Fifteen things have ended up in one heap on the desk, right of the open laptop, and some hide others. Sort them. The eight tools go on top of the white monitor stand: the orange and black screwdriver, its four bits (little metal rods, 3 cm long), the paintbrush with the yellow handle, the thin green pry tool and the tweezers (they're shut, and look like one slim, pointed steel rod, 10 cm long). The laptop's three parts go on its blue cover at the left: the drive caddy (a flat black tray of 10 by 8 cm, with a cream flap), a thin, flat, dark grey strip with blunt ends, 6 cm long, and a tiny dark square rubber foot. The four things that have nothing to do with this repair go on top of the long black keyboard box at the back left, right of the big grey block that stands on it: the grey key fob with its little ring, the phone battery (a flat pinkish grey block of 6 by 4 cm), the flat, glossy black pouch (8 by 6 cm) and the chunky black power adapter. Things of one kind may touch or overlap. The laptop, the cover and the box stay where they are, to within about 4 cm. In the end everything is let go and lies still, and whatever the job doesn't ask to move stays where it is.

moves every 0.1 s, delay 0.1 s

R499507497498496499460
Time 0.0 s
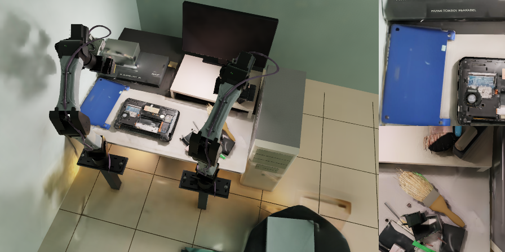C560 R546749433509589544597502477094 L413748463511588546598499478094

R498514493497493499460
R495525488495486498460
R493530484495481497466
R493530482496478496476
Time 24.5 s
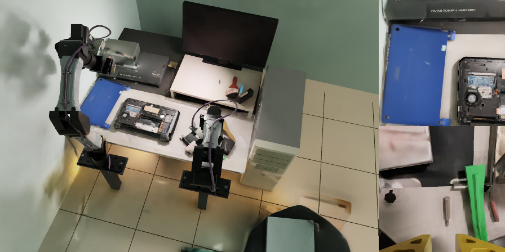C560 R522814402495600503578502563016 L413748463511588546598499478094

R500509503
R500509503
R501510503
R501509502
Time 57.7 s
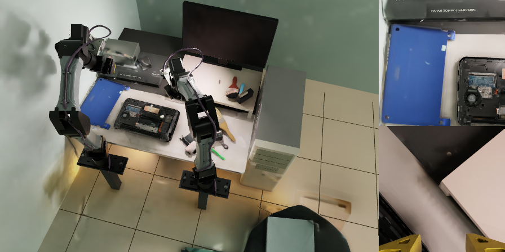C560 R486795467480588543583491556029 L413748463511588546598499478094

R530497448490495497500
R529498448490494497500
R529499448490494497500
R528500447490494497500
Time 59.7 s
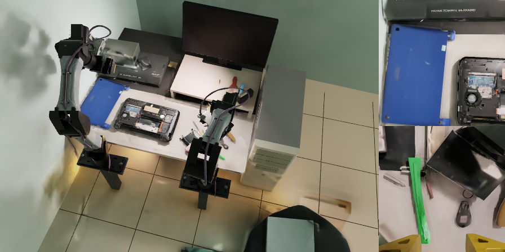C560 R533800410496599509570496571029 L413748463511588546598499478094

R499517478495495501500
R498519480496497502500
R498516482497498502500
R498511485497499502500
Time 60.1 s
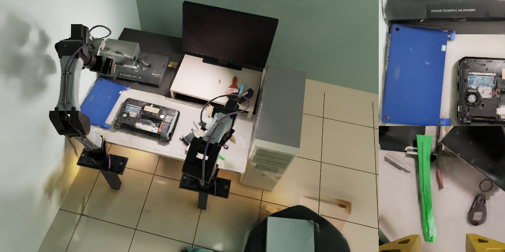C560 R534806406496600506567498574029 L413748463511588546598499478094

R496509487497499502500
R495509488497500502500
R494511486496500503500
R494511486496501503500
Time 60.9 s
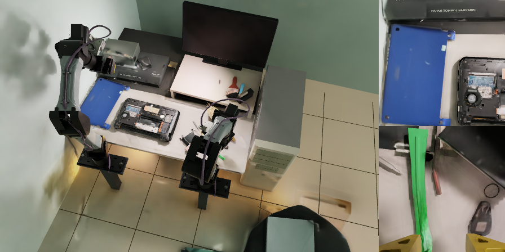C560 R535812406497600508566496575029 L413748463511588546598499478094

R493503485495501503500
R493502485495501504500
R493502485495501504500
R492502485495501504500
R492502485495501504500
R492502485495501504500
R492502485495501504500
R492502485495501504500
R492502484495501504500
R492502485495501504500
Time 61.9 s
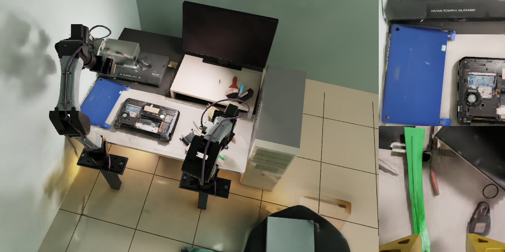C560 R535812406497600507566496575029 L413748463511588546598499478094

R493501488496500503500
R494499492498500502500
R495499493498500502500
R495499493498500502500
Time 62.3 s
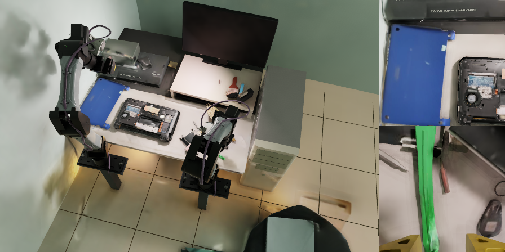C560 R535813404497600505566498575029 L413748463511588546598499478094

R495499493498500502500
R495499493498500502500
R495499493498500502500
R495499494
R496499496
R497500497
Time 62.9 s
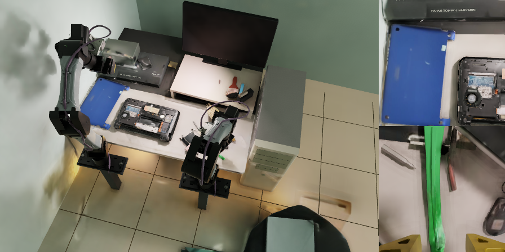C560 R534812403496600504566500575029 L413748463511588546598499478094

R498500499
R498500499
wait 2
R498503500
R497506501
R496507501
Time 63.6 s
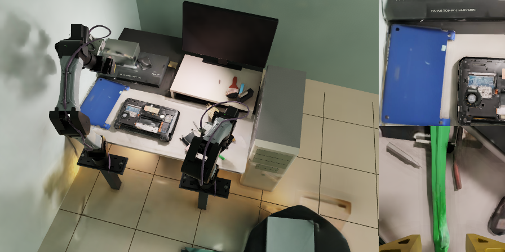C560 R534813402495600503566501575029 L413748463511588546598499478094

R497508504
R497508505
R498508506
R498508506
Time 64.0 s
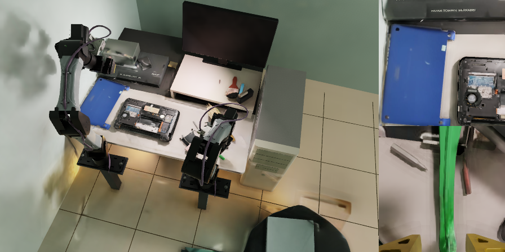C560 R533815401495600502566502575029 L413748463511588546598499478094

R498509506
R498509505
R498510505
R499510505
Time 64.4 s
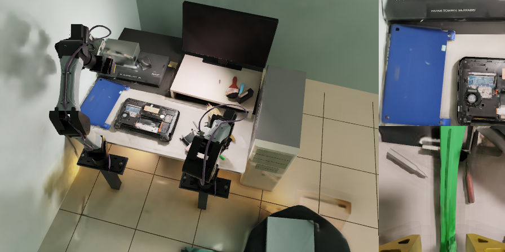C560 R532817401495600502566501575029 L413748463511588546598499478094

R499509505
R500509505
R500510506
R500510505
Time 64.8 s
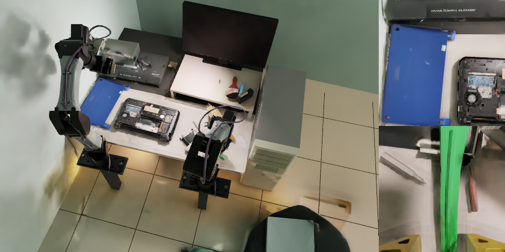C560 R532820401495600502566501575029 L413748463511588546598499478094

R500510505
R500500500500500500500
R500500500
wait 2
R500500502501500500471
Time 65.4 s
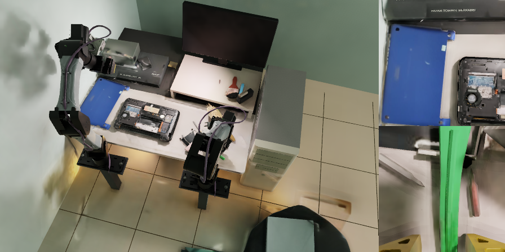C560 R532821401495600502566502575029 L413748463511588546598499478094

R500500502501500500471
R500500501501500500487
R500500502501500500487
R500500502501500500487
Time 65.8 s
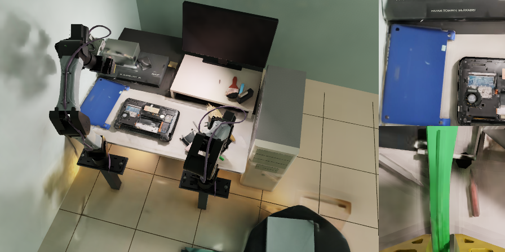C560 R532821401495600502566502575014 L413748463511588546598499478094

R500494501
R500488501
R500478502
R501469504
R501462507501503500490
R500460506500506500490
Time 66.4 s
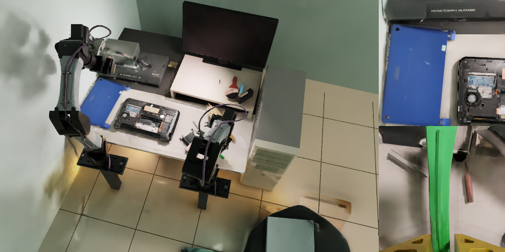C560 R532815402496600503566500575014 L413748463511588546598499478094

R498460506498511501490
R497460507498516501490
R496462510498521501490
R496464511497524501490
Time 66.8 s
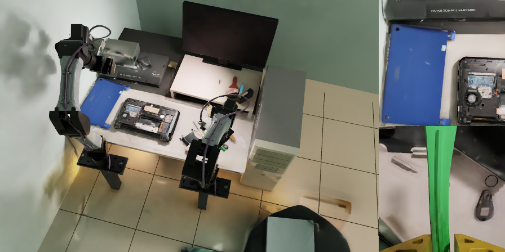C560 R533803406496600505573499568014 L413748463511588546598499478094

R497471509497523501490
R499476508497521500490
R500485504497515500490
R501491502498509499490
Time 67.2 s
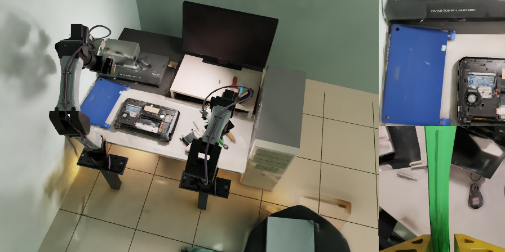C560 R531794409496600505585501553014 L413748463511588546598499478094

R501496501499505499490
R502496502500503498490
R502496503
R503496504
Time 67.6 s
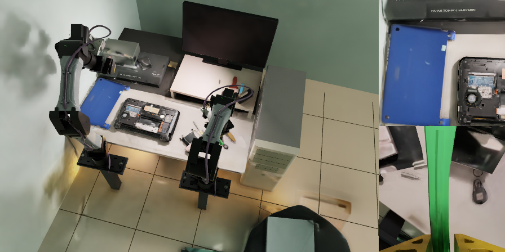C560 R531793408495600503587503549014 L413748463511588546598499478094

R503496504
R503496504
R503496504
R503496504
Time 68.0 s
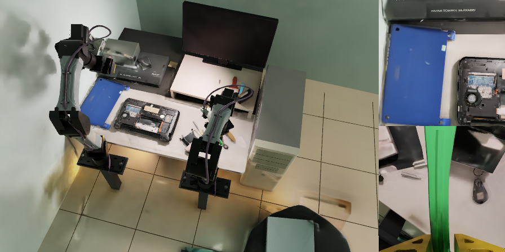C560 R531793408496600503588503548014 L413748463511588546598499478094

R503496504
R502497503
R501499502
hold
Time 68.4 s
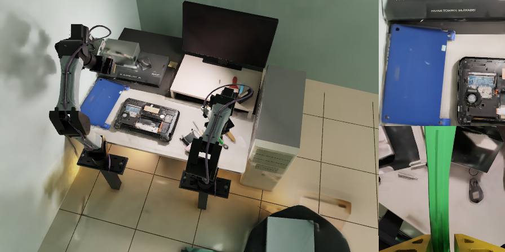C560 R532792409497600504588501548014 L413748463511588546598499478094

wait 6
R499500510500502500490
R498500518500504500490
R496500530500508500490
R495500538501511500490
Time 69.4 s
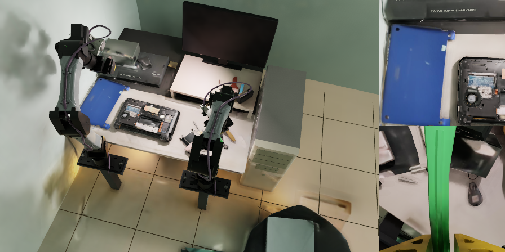C560 R531792412497600502588502547014 L413748463511588546598499478094

R494499544502514500490
R494499546502515500490
R495499546502516500490
R495500546502517499490
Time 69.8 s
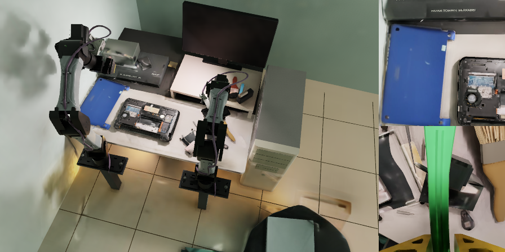C560 R528792425497600502593502538014 L413748463511588546598499478094

R495500546502517499490
R494500545502516499490
R494500545501516500490
R494501544501516500490
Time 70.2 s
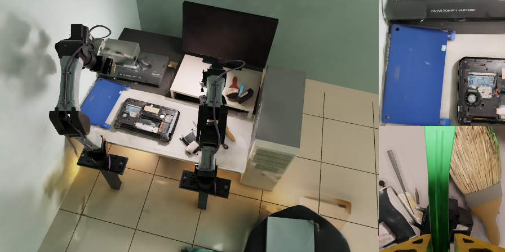C560 R526792440498600503597501524014 L413748463511588546598499478094

R494502543501516500490
R494502541500516500490
R494502541499515500490
R495502541499515500490
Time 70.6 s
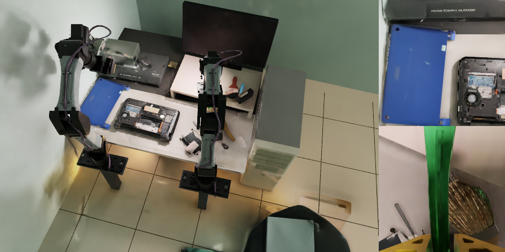C560 R523791456498600506599501511014 L413748463511588546598499478094

R495504539498515500490
R495506537498515500490
R496511533497513500490
R497515526497510500490
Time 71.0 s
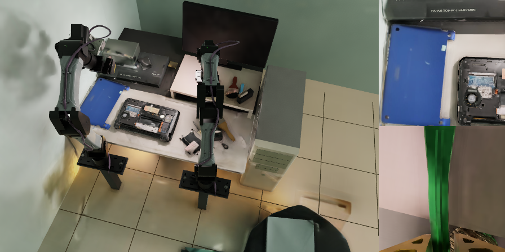C560 R521791471499600508600501497014 L413748463511588546598499478094

R499516520497508500490
R500517514497505499490
R501516511497504499490
R501515508497502499490
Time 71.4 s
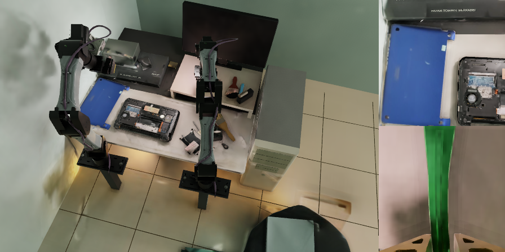C560 R520795479499600507599502490014 L413748463511588546598499478094

R501514507
R502512504
R502512502
R501513501
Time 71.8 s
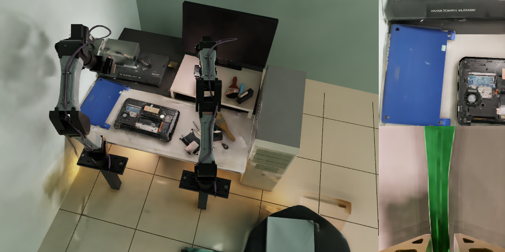C560 R520798482499600506599502489014 L413748463511588546598499478094

R502515501
R501518501
R501518500
R502517499
R502515499
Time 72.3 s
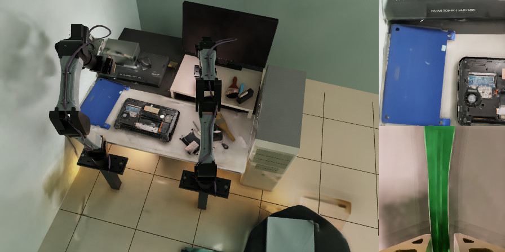C560 R520799482499600507599502489014 L413748463511588546598499478094

R502514499
R502513498
R502513498
R502513498
R502513498
R502513498
R502513498
R502511498
